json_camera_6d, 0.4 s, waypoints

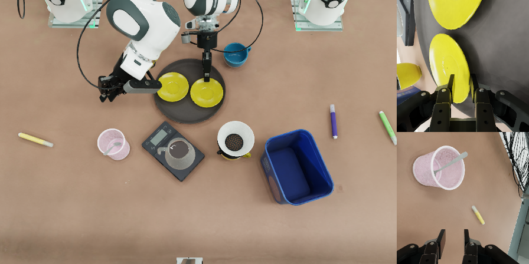R -292 -110 943, -63 55 55, -60 10 -79, 30. L 32 -208 1136, 0 92 39, 1 -39 92, 26. Camera 1038, 0 -32 -95
{"right": {"position": [-0.292, -0.110, 0.943], "rotation": [0.495, 0.826, -0.270, -0.602, 0.103, -0.792], "gripper": 0.030}, "left": {"position": [0.032, -0.208, 1.136], "rotation": [-1.000, -0.004, 0.006, 0.007, -0.389, 0.921], "gripper": 0.026}}

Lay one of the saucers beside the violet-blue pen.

{"right": {"position": [-0.309, -0.170, 0.977], "rotation": [0.683, 0.692, -0.236, -0.485, 0.187, -0.855], "gripper": 0.030}, "left": {"position": [0.032, -0.209, 1.135], "rotation": [-1.000, -0.002, 0.006, 0.007, -0.388, 0.922], "gripper": 0.026}}
